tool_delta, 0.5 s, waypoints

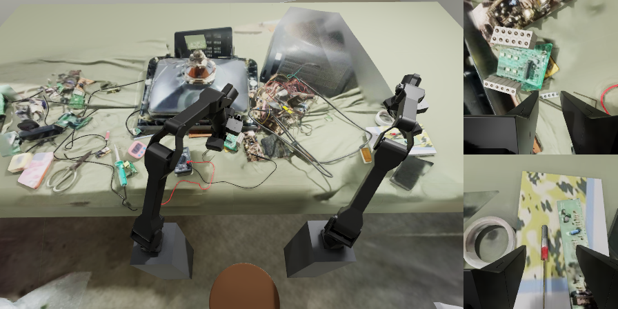R 707 779 646, 56 83 9, 13 2 -99, 50. L -36 783 584, 10 99 10, -28 13 -95, 22. Camera 874, 0 84 54, 100 0 0

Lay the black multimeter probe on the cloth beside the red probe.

R500500500 L660503527506510495501
